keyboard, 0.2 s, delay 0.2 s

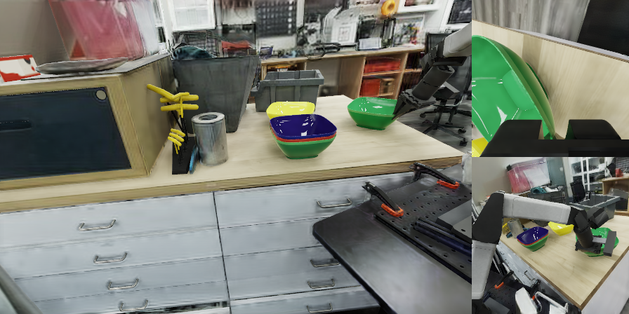R 563 314 814, -14 90 41, 27 44 -86, 4. Camera 387, -4 47 88, 100 8 0

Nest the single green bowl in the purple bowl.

> a8 r18 s6 i1 q1 x4
